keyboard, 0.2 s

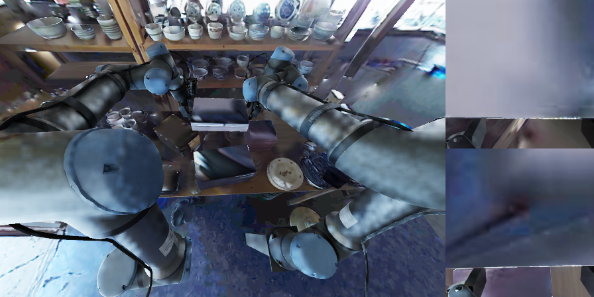R 159 527 559, -25 97 0, -1 -1 100, 88. L -153 528 552, 26 97 0, 2 0 -100, 88. Camera 760, 3 85 52, 100 -3 0

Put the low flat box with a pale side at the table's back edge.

R> a3 f1 w49 q1 L> a3 f1 w46 q1
